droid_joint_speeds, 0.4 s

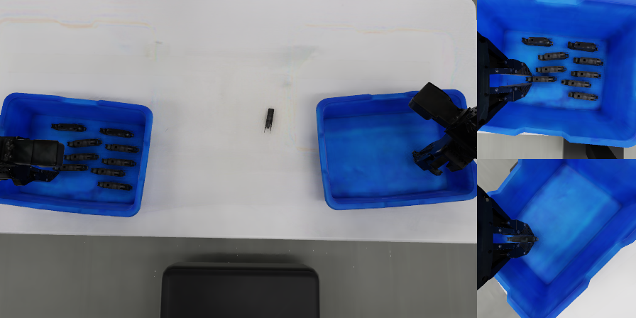R joints -90 -57 114 -88 -57 58 29, 428 -399 32, -2 0 -100, 74 -68 -1, 14. L joints 156 112 141 -92 -12 15 -72, 394 423 24, 0 -9 -100, -100 -1 0, 17. Camera 300 8 851, 14 0 -99, 2 -100 0

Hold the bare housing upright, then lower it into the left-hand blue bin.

[0.06, 0.10, -0.43, 0.03, -0.91, 0.53, -0.81, 1.00, -0.13, -0.15, -0.11, -0.13, 0.14, 0.07, -0.02, 0.84]
